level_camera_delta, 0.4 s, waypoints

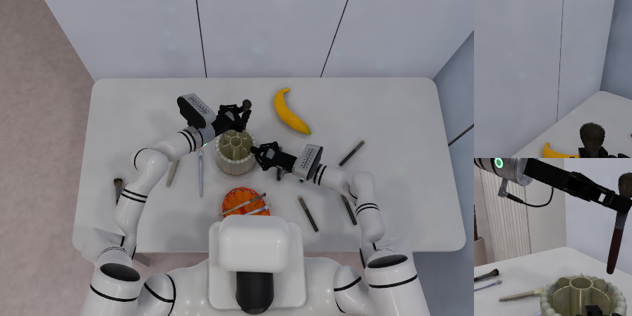R 46 1143 453, -86 25 45, 47 0 89, 0. L 22 1026 520, 69 41 60, 68 -8 -73, 14. Camera 1269, 0 94 35, 100 0 0

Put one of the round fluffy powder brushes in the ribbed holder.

R501504499500500500500 L500540495500500500486
